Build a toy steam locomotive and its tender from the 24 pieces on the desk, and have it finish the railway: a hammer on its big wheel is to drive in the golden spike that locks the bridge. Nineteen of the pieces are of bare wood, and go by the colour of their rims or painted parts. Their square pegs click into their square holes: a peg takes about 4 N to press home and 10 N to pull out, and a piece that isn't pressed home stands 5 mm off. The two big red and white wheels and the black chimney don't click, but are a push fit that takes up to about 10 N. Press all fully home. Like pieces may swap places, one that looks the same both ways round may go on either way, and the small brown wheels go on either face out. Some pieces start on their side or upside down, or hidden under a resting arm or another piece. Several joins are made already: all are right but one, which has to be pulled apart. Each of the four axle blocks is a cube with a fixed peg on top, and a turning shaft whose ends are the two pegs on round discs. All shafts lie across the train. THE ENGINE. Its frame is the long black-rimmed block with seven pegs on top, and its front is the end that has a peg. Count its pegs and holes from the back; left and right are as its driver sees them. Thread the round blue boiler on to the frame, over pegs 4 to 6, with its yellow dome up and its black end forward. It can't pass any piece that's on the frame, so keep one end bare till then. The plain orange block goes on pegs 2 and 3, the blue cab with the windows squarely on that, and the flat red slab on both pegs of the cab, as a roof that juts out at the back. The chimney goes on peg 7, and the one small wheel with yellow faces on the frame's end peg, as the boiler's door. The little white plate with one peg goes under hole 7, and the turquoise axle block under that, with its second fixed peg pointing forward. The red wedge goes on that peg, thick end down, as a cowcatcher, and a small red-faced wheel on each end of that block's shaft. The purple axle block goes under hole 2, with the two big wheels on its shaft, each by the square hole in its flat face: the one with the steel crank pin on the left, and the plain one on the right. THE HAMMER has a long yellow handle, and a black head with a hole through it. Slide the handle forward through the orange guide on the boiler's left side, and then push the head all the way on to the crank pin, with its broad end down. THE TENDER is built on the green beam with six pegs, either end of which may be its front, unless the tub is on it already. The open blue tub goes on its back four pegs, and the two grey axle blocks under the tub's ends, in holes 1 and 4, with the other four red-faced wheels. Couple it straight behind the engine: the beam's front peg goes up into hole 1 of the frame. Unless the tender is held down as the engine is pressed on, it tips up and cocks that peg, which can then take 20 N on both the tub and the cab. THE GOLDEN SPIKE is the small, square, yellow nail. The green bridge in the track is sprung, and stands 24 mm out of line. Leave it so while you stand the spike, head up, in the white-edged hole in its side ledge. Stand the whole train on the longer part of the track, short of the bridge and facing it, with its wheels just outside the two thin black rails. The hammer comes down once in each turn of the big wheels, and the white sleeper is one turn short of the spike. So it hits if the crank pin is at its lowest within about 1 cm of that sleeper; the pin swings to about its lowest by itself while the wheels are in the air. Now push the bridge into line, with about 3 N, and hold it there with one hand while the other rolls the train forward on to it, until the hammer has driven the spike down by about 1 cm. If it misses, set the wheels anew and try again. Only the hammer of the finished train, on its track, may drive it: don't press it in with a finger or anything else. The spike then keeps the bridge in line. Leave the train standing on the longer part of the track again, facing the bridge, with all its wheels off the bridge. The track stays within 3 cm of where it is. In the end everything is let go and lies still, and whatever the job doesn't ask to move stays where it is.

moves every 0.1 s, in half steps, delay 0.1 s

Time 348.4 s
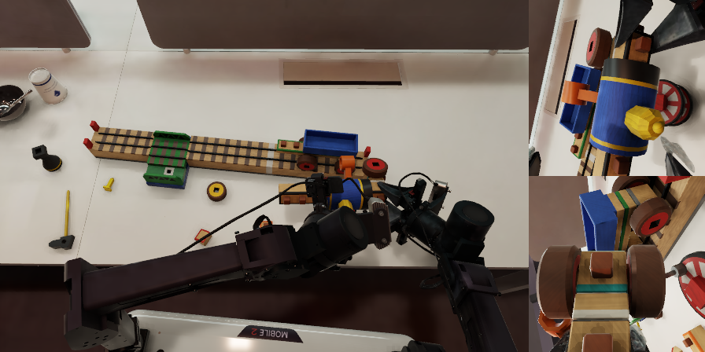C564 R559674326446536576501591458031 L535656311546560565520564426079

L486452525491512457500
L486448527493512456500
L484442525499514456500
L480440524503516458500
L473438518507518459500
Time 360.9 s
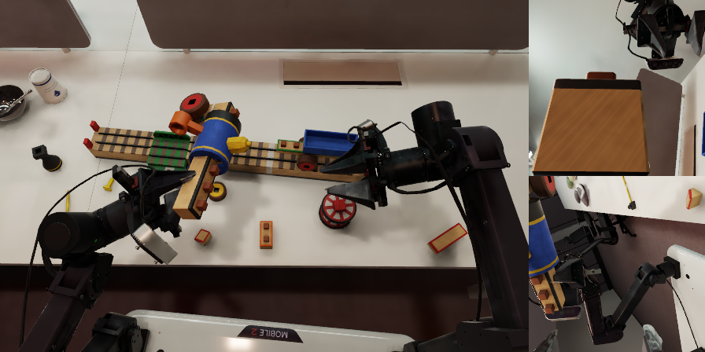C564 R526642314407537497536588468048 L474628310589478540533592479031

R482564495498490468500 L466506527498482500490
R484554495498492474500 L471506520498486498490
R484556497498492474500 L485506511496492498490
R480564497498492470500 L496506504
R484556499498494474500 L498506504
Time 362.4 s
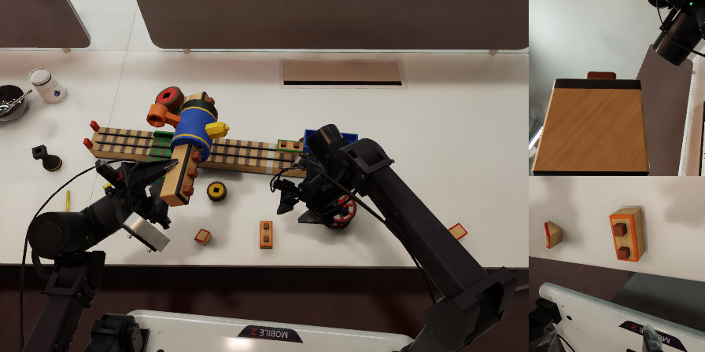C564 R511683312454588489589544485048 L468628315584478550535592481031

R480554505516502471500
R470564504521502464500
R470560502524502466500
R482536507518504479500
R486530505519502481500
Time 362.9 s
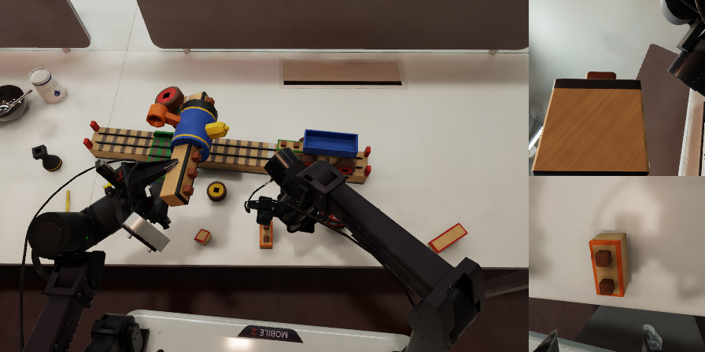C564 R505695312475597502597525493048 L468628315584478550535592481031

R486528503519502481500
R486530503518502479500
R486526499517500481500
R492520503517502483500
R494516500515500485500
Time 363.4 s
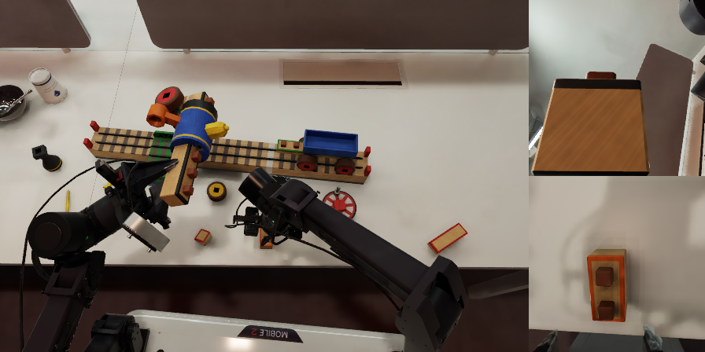C564 R502701312488598514599513497048 L468628315584478550535592481031

R496514502513502487500
R498512502511502489500
R498512500511500489500
R498512500513498487500
R500510500511498489500
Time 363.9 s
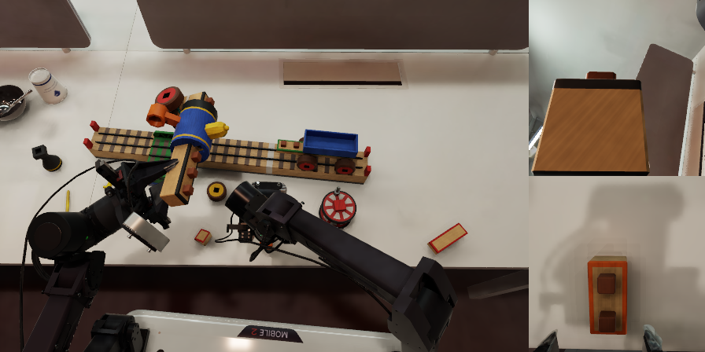C564 R500704311496597522600504500048 L468628315584478550535592481031

R502506502506502494500
R504500504
R504500504
R502498504
R502498504
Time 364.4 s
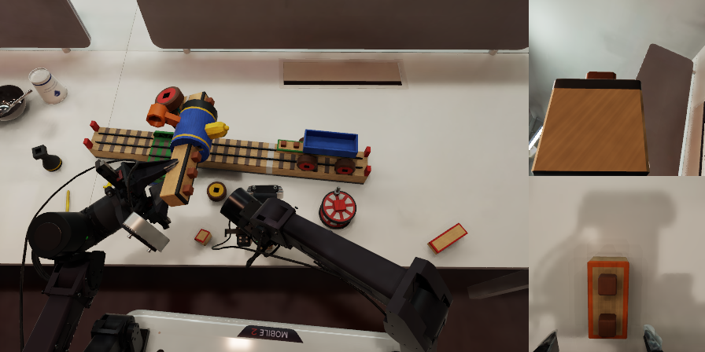C564 R500705311499597525600501501048 L468628315584478550535592481031

R502498502
hold
hold
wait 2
R500520506
R501538512
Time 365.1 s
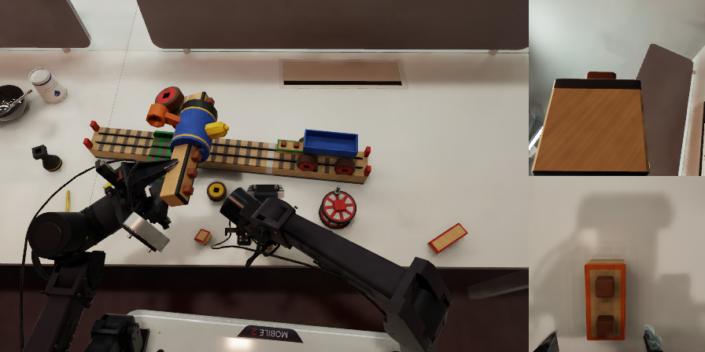C564 R500705311500597526600501500048 L468628315584478550535592481031

R501536512
R499530510
R499526510
R501528508
R500520506500498498500
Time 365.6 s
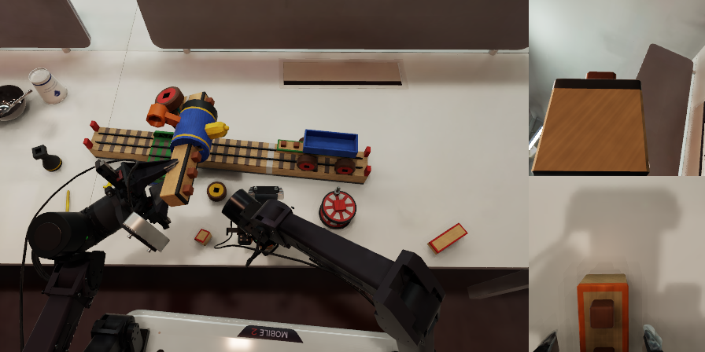C564 R501712313500597526600500499048 L468628315584478550535592481031

R498514506
R500514506
R498514506
R500516506
R502518506
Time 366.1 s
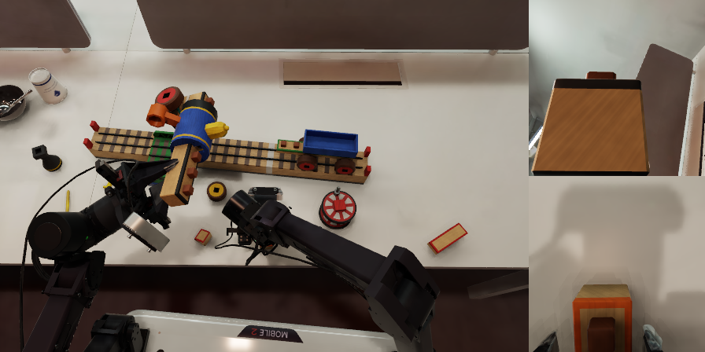C564 R500716314500597526600500499048 L468628315584478550535592481031

R502514506
R502508504
R502504500
hold
hold
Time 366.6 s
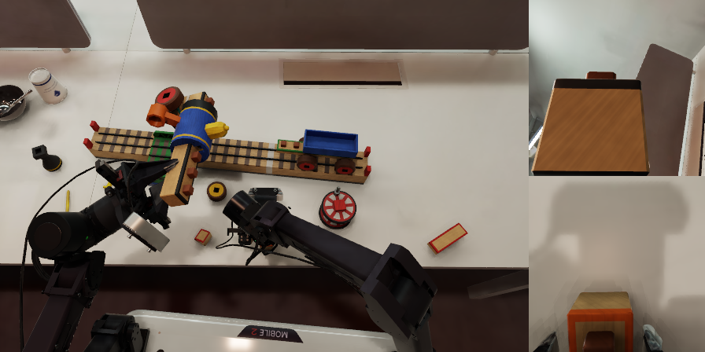C564 R500718315501597526600500499048 L468628315584478550535592481031

R500502500500500500460
R500502502500500500460
R500500502500500500466
R500500500500500500470
R500500500500500500470
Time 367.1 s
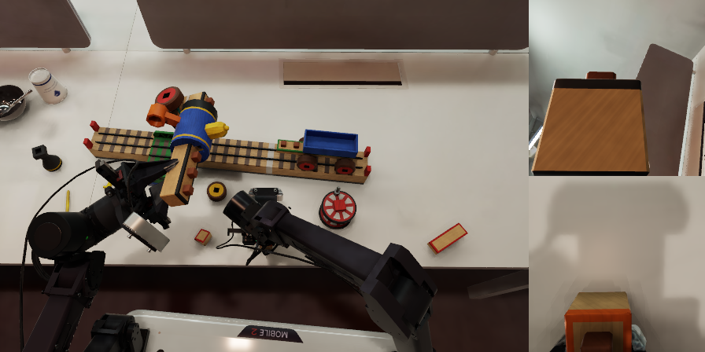C564 R501718315501597526600500499031 L468628315584478550535592481031

R500500500500500502470
hold
hold
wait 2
R500478500
R500456498
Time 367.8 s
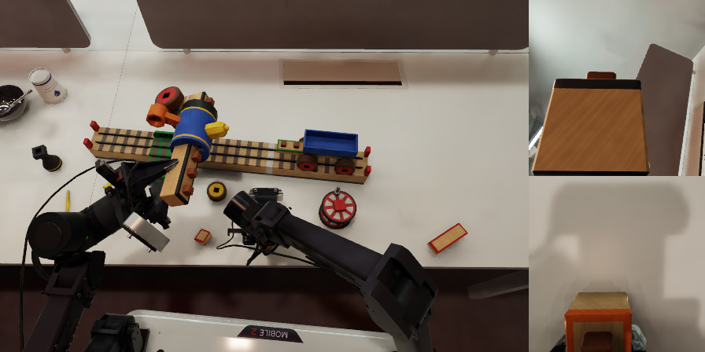C564 R501718315500597526600500499031 L468628315584478550535592481031

R502432500500502504490
R502418502501504508490
R508422505497512518490
R513428507494518527490
R513434509492522533490
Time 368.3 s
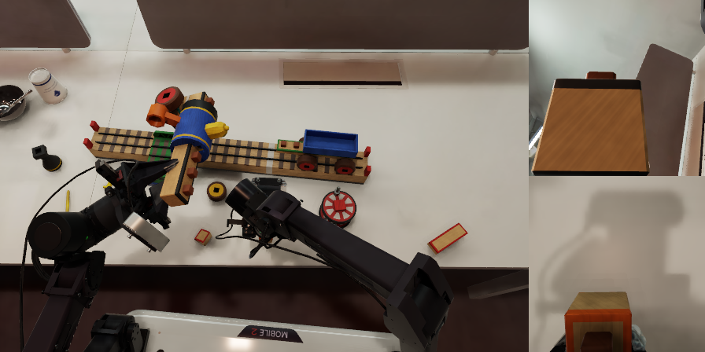C564 R501704316494596525600508496031 L468628315584478550535592481031

R511438511493524537490
R509442511495524538490
R505444510495522540490
R505444512497520540490
R505442512497520542490
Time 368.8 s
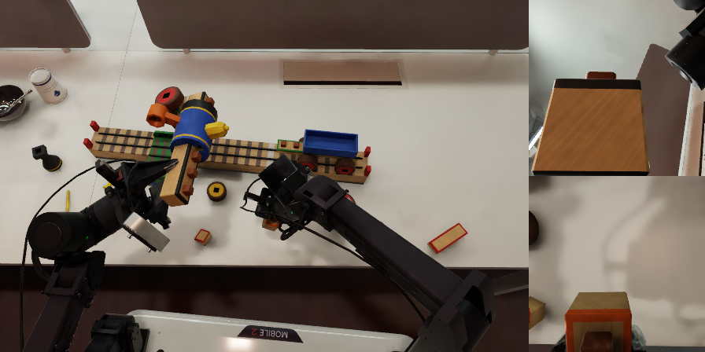C564 R505689320469592525590537475031 L468628315584478550535592481031

R507442512497518542490
R507440512497518542490
R507438510499516544490
R509436509499514544490
R509432507501512546490
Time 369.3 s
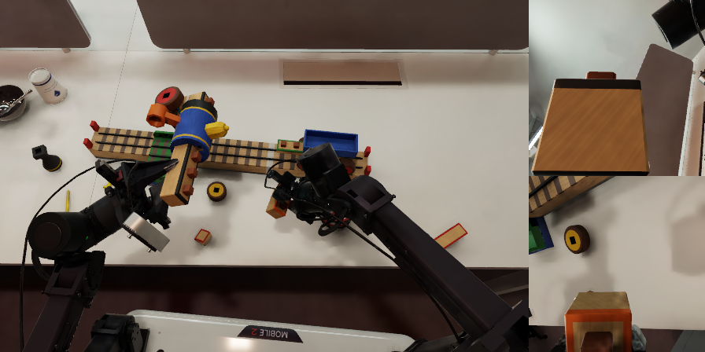C564 R508679322448580529572559463031 L468628315584478550535592481031

R508430505501510546490
R510428501503508546490
R512426499503506548490
R514424493505504548490 L519518513498504504490
R513422491507502548490 L536534525494508506490
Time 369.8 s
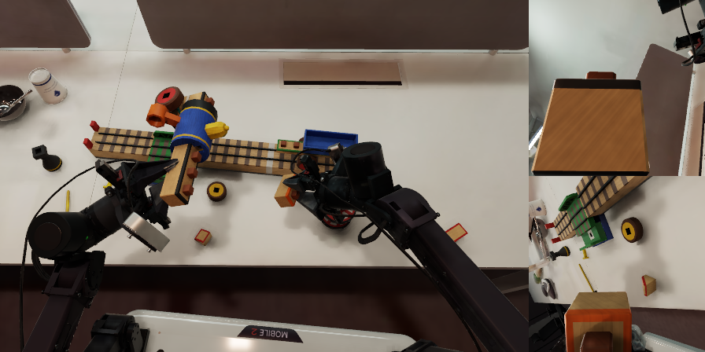C564 R513665323427559536544580458031 L469629315584478550535592481031

R505432488507498542490 L548548529491510511490
R501442486506496534490 L550550524493510513490
R499450486506496530490 L554548520495510512490
R497464490505496520490 L535524511501506508490
R490470495505496516490 L532520506503508508490
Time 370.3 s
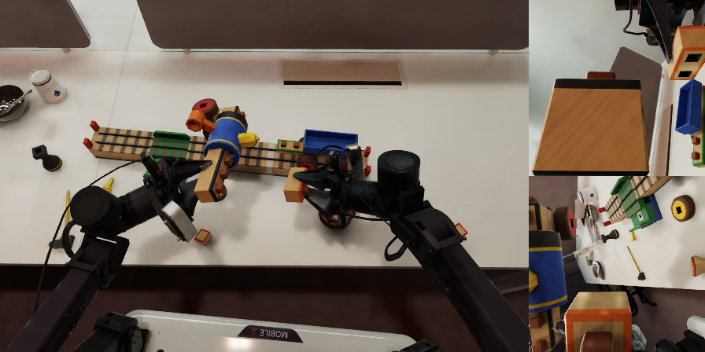C564 R515654320415537538521590461031 L480642321589490544526591468031

R486476495505496514490 L536522503505508508490
R486476495505496514490 L540528501503510510490
R486476495505496512490 L534522500503510508490
R488478495505496510490 L524514498502508506490
R484484495503496508490 L520506497504508504490
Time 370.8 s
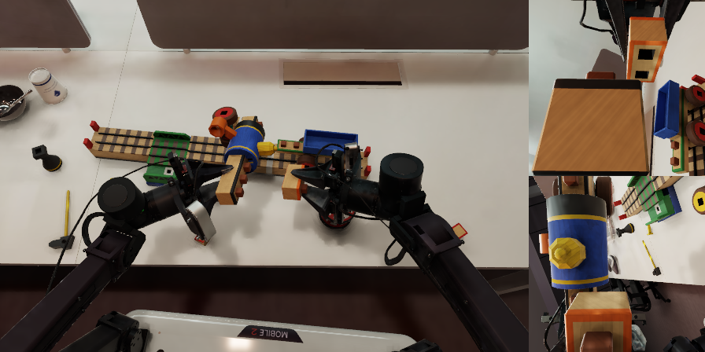C564 R513651321412529539514592463031 L488650322592498540518592464031

R480488497502498506490 L518502495504506504490
R480490499 L518502495504506504490
R482494503 L516500493504506504490
R484496503 L514500493504508502490
R484494503 L514500493504508502490
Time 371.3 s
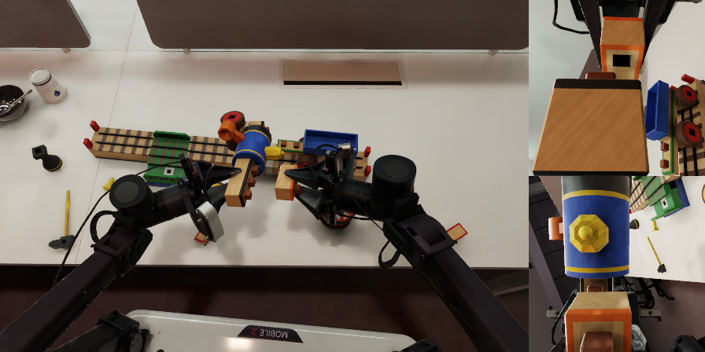C564 R510651320412528538513592463031 L490653323592501539515592463031

R484492503 L516500493504508502490
R486490503 L513494491506508502490
R492488503 L508490493506506500490
R496486502 L504488494506504500490
R496486502 L504488494506504498490
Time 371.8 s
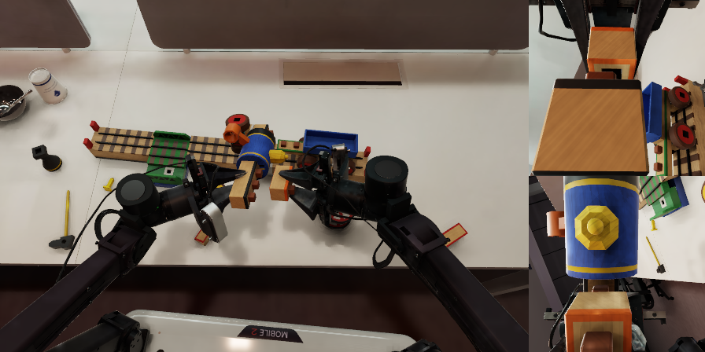C564 R508652320412528538513592462031 L492655322593503537512592463031

R496486502 L504488494506504498490
R496486502 L505488492506506498490
R496490500 L504490494506506500490
R498494500 L504492494
L502494498
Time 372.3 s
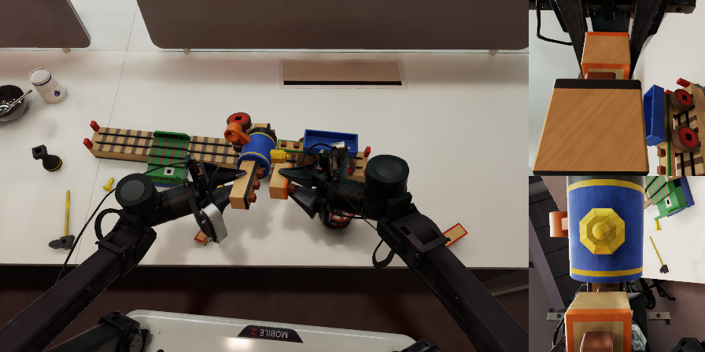C564 R507650321412527538512592464031 L492654322593501536512593464031

hold
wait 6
R494500500500498500490
R488502501
R484502501500496500490
R488502501
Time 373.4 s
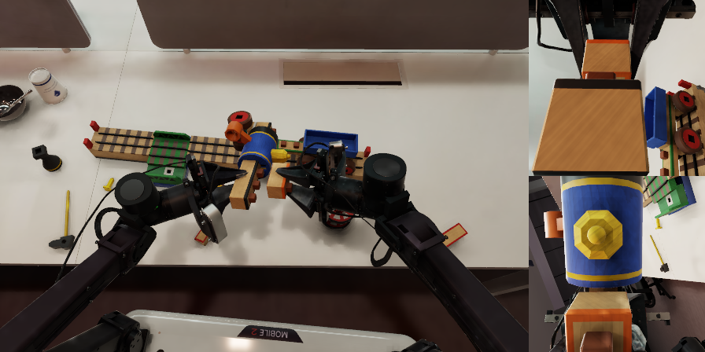C564 R506650321411527537513592464031 L492653322594501535512593465031

R488500503
R486500501
R488500503
R494502502
hold
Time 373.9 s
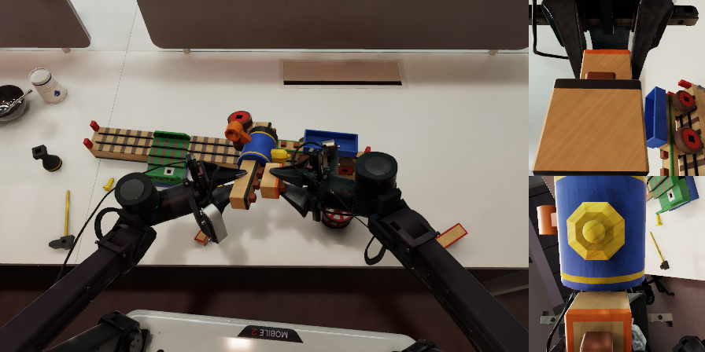C564 R503651321410527536513592464031 L492653322594501535512593465031

hold
hold
hold
R500500500502502500490
R500502500
R498502500
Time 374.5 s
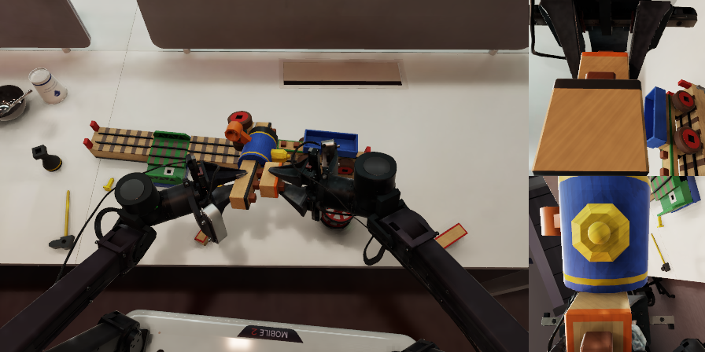C564 R503651321411526537513593465031 L492653322594501535512593465031

R496502500
R494502500
R492502501
R488502503
R486502503500502502490
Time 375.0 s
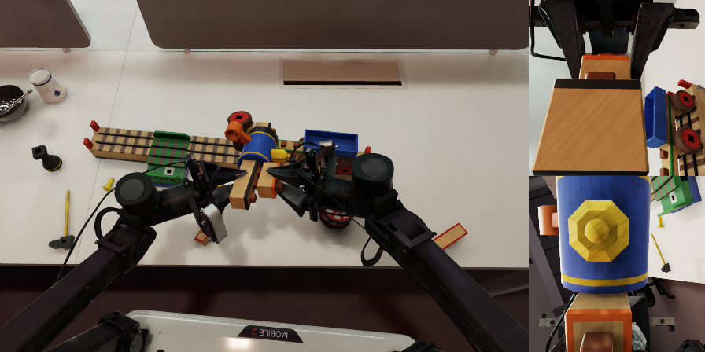C564 R502651321411526537513593465031 L492653322594501535512593465031

R480504497498498502490 L505496490500504498490
R477506492498494502490 L511492481502510498490
R477506486498490500490 L514490473504516498490
R476508480496488500490 L519488462504522496490
R476508478496486500490 L519486461506522496490
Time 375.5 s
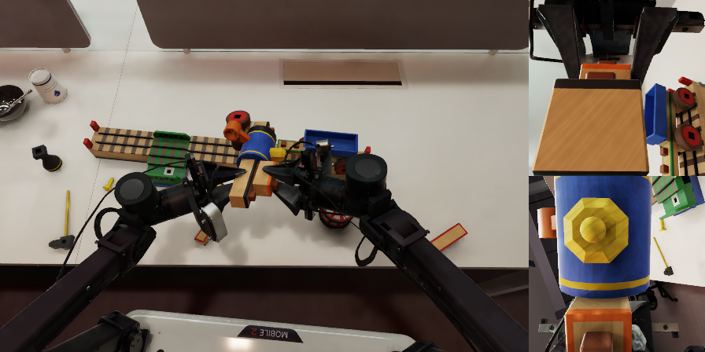C564 R500651322411526538511593464031 L492653322593501536512593465031

R478508478496486500490 L521486460506522496490
R480506479496488500490 L519486461506522496490
R482506479498488500490 L519486462506522496490
R487506483498490500490 L514490471504516498490
R489504487498492500490 L512492477504514498490
R493502488498494500490 L509494481502510498490
R495502492500496500490 L507496485502508498490
R498500494 L503498492500504498490
R500500496500498500490 L502498496500502498490
R500498498 L500500498500500500490
R500500498
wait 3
L502500498500500500514
L502500498500500500513
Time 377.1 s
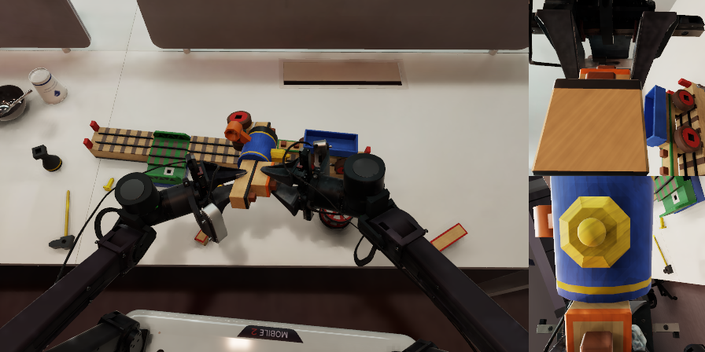C564 R499651322411526538512593464031 L492653322593501535512593465031

L500500498500500498511
R500494500 L500504500
R500494500 L500504502
R498494502 L500504502
R500494502 L500504502
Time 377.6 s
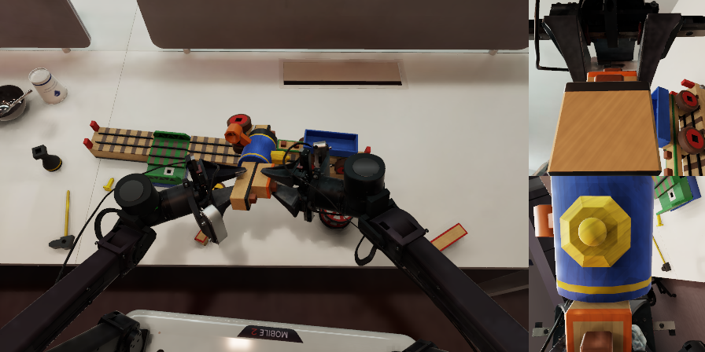C564 R500652322411527536512592463031 L492652322594500535512594467043

R500494500 L500504500
R500496500 L500506500
L500504500
L500504502
L500504500
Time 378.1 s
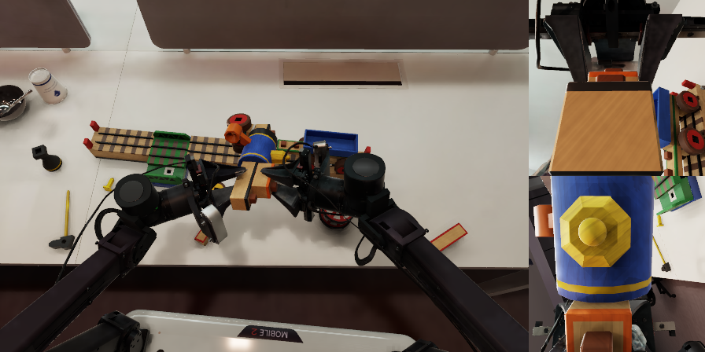C564 R500652322411527536513592463031 L493652322594500535513593467043

L500504500
L500504500
hold
L500504500
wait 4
R520498521502508500490 L500504500498500502508
R541500539500516500490 L500504500498500502508
R556500548500518500490 L500502502498500502505
R558498548500520500490
R534498526500510502490 L479500493
R511498507 L459502485
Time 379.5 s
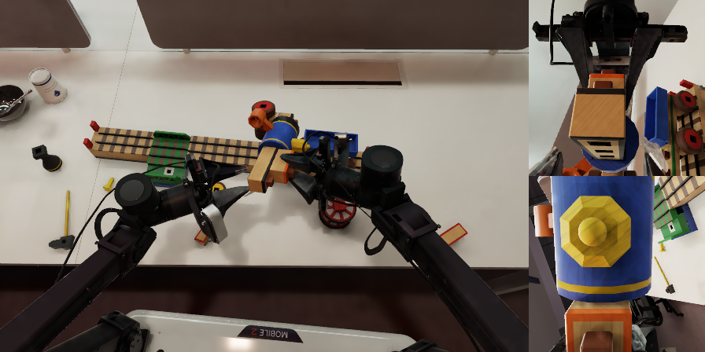C564 R509653330416527547509592462031 L492653322593500536513593466051

R498496496 L446506478
R498492496 L444508474
R498492498 L459514485488506499500
R498492498 L473516494480510495500
R500492498 L497526512467512492500
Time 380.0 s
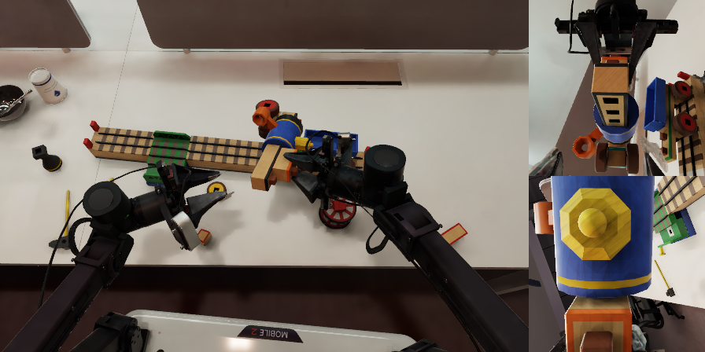C564 R510653331416527547508592462031 L481652319593500536513593465051

R500494500 L516528523463512491500
L533530534459512491500
L543526539461514491500
L551534536461512491500
L553538534463512493500
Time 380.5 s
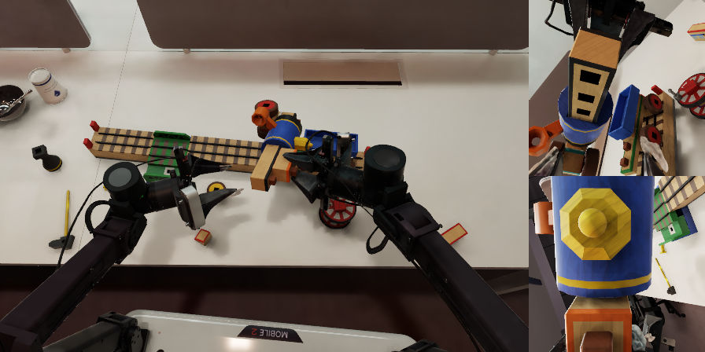C564 R510653330416527547508592462031 L488662326597504525514575435051

L540526523473508494500
L540528521476506496500
L548534521474506496500
L548538523474506496500
L547542519474504496500
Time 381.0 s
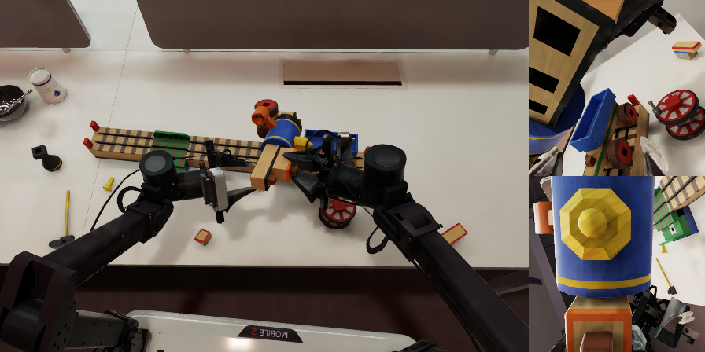C564 R510652330416527547508592462031 L498670331598506518511560420051

L551544514474506498500
L553548512472506498500
L551550508472506498500
L551552506474504498500
L552554502474506500500
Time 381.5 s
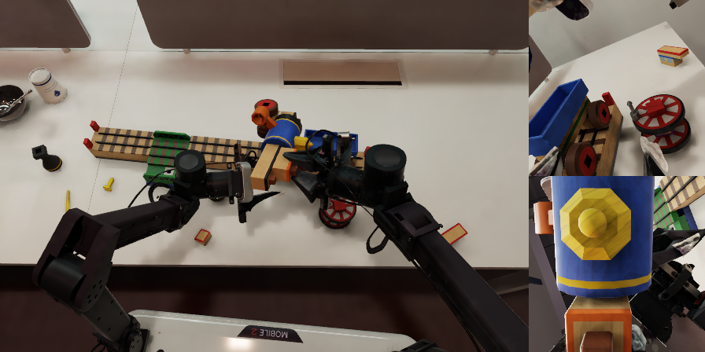C564 R510652330416527547508592462031 L510682333599509512507541409051

L534534502484504499500
L532534498484504499500
L538544497480504499500
L548560493474504500500
L532540494482502499500
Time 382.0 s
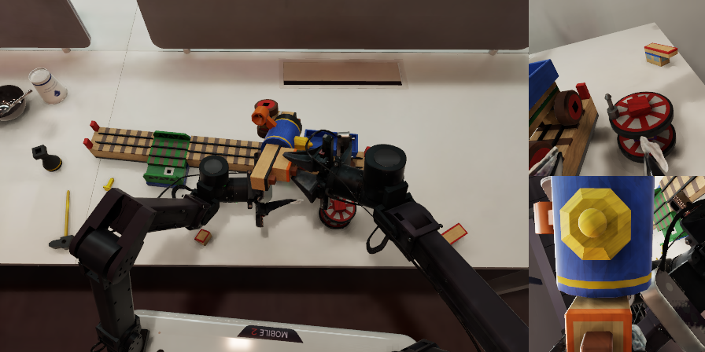C564 R510652330416527547508592462031 L521695332599511505503523403051

L527534492484502499500
L527536492484504499500
L529544490482504501500
L523538490484504501500
L516522495490502501500
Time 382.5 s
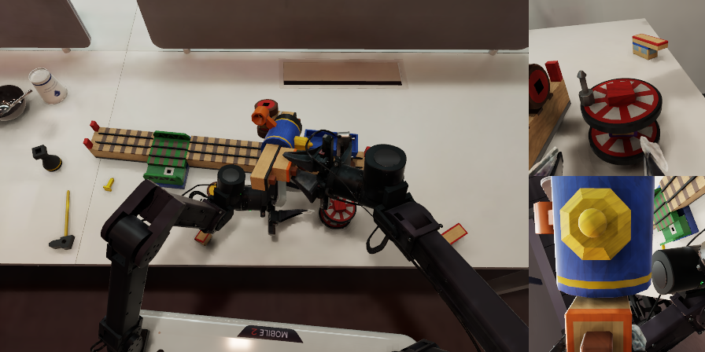C564 R510652330416527547508592462031 L526704330599512502500511401051

L512518495492500501500
L510516495494500500500
L510518493494502500500
L508516495494502500500
L508514495
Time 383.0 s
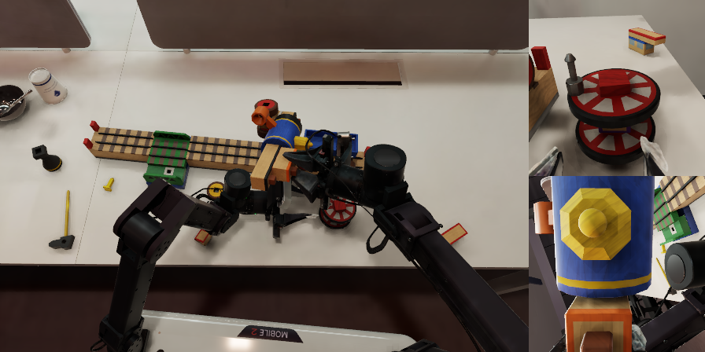C564 R510652330416527547508592462031 L529708329599513500499505400051

L508514493494502498500
L508512493494502498500
L504508496
L502502498
hold
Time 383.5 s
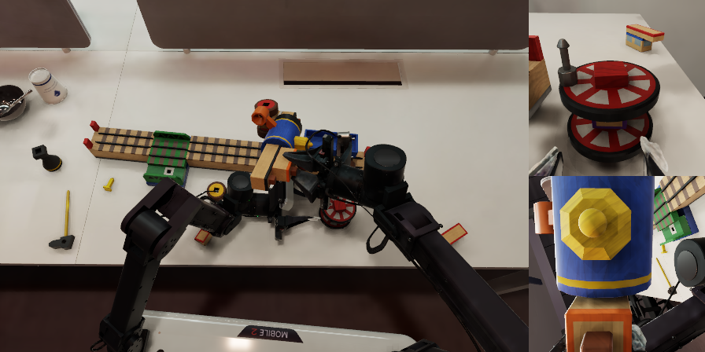C564 R510652330416527547508592462031 L530711328599513499499501400051

hold
hold
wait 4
L522504496
L538506497498504502500
L534506500
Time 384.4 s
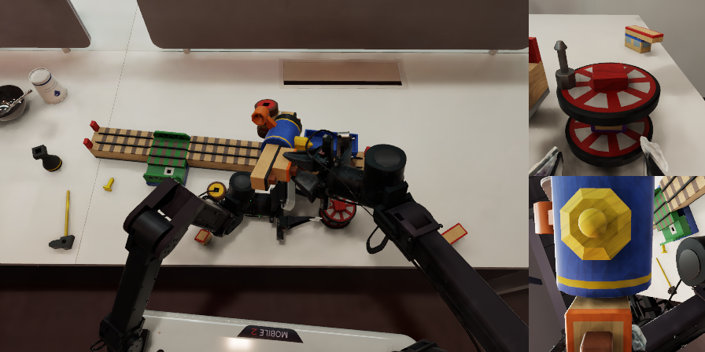C564 R510652330416527547508592462031 L533711328599513497497501400051

L526506504
L525508506
L526508502
L516506501
L512506505
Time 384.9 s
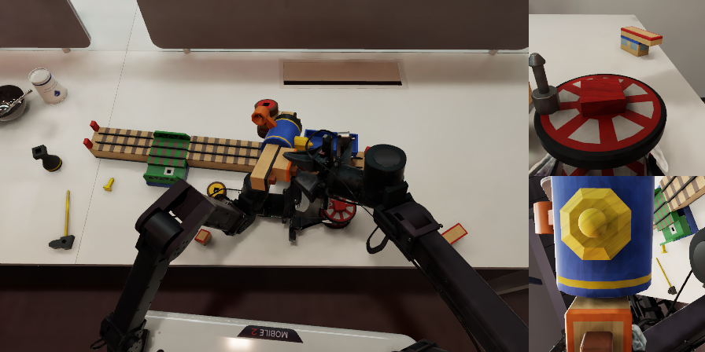C564 R510652330416527547508592462031 L540712327599513496495501400051

L513504507
L516504503
L516504501
L516504503
L510504505
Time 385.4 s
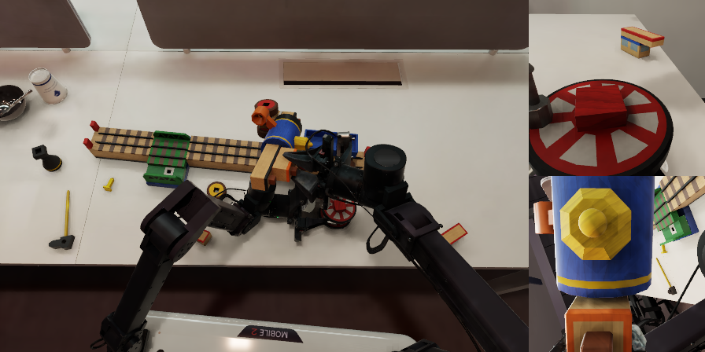C564 R510652330416527547508592462031 L543712327599513496496501400051

L504504506
L502504504
L500504504
L500502504
hold
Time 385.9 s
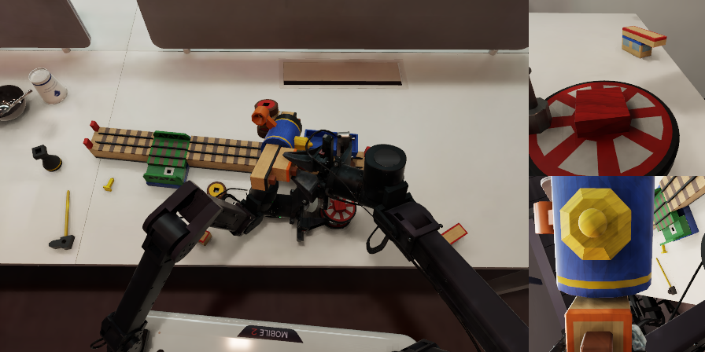C564 R510652330416527547508592462031 L544713327599514496496501400051

L500500502500498500460
L500500502500500500460
L500500500500500498462
L500500500500500498470
L500498500500500500470
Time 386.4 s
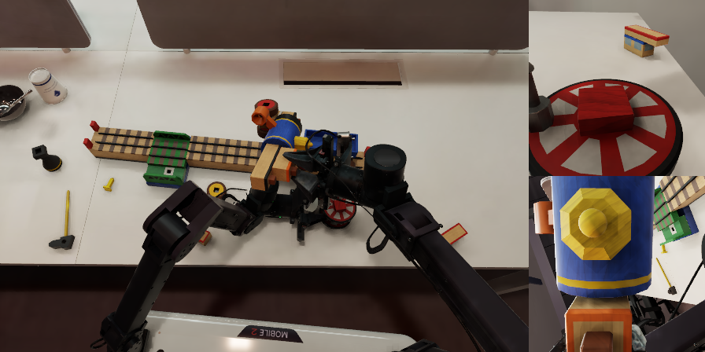C564 R510652330416527547508592462031 L544713328599514497497500400031

L500498500500500500470
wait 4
R510510493504494498490 L500478498
R521518486510490495490 L500456498
R534530473516482495490 L497446492500504500490
R544538469522478494490 L495446488500506500490
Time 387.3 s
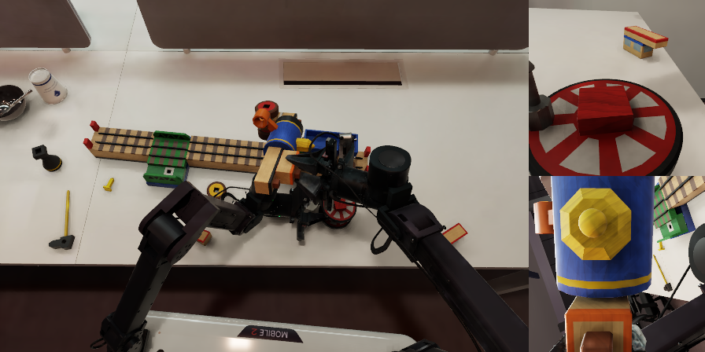C564 R512654329414526544510593465031 L544710327599515497497498400031

R543536461524474496490 L484474469490514507490
R541532457526474496490 L474496452483522509490
R529524462522478498490 L460506441479526510490
R520518466516482501490 L449506438478528508490
R512514477510488501490 L458498451484524503490
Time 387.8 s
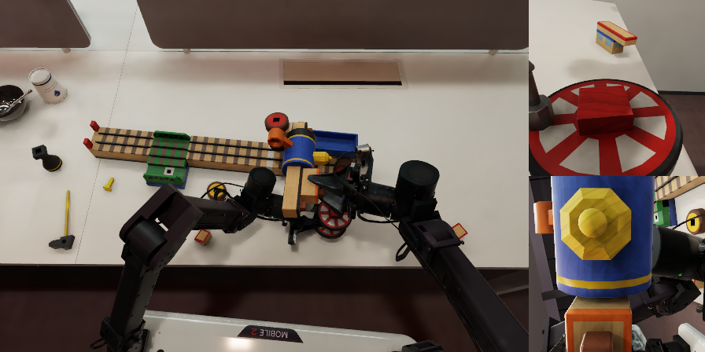C564 R522660322409521535515597482031 L538708319596521484487484402031

R505510484506490500490 L453486455486522497490
R499508490502494500490 L443480456486520495490
R497508492 L437476456485522493490
R498508494 L435468465491518489490
R500508494 L430460473495514482490
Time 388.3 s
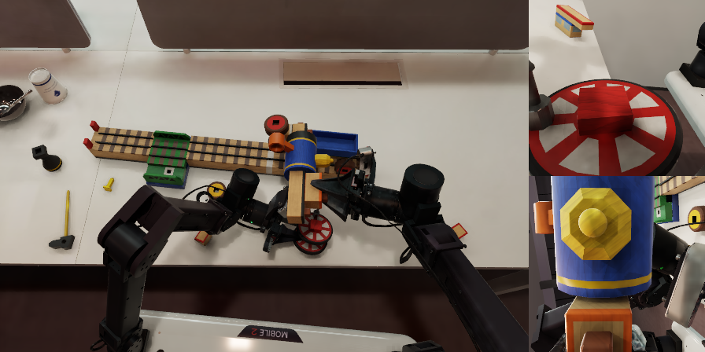C564 R523660320407519532515598487031 L525706310593519469475471408031

R500510494 L434456479499512482490
R500508494 L440454498509502481490
R500506496 L439454512515492483490
R500502498 L455464513515492487490
R500502498 L457458517519490487490
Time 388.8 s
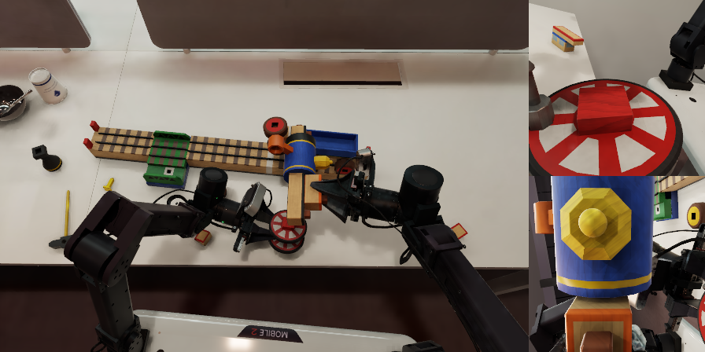C564 R523661320407519531515598487031 L509698311596510473476477406031

L453454519521488486490
L455454521521488486490
L455450519523488486490
L453446517525488486490
L457448515523488488490
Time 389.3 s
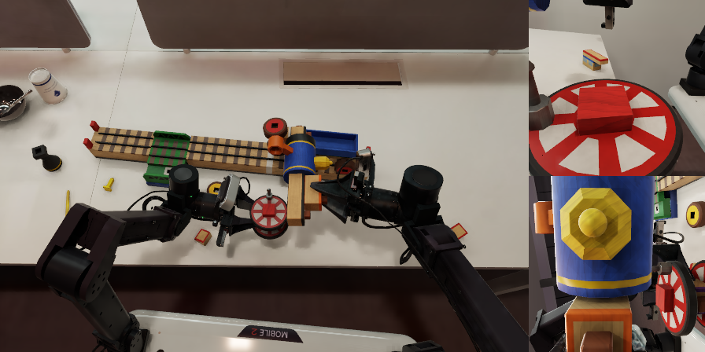C564 R523661319407519531516598486031 L499688316599505487487494401031

L459444513521488488490
L457440509519486489490
L455436509521486488490
L462434503511490489490
L468434496499492492490
